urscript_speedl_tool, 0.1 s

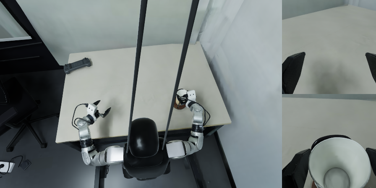R 256 927 525, -31 31 90, 95 2 32, 72. L -241 890 430, 56 20 80, 82 -1 -57, 82. Camera 1049, -2 87 49, 100 2 0

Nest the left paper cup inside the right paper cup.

speedl(in_tool([0.005, 0.000, 0.002, 0.00, 0.00, 0.00]), a=5) # right
rq_move(40) # right
speedl(in_tool([0.000, 0.000, 0.000, 0.00, 0.00, 0.00]), a=5) # left
rq_move(1) # left
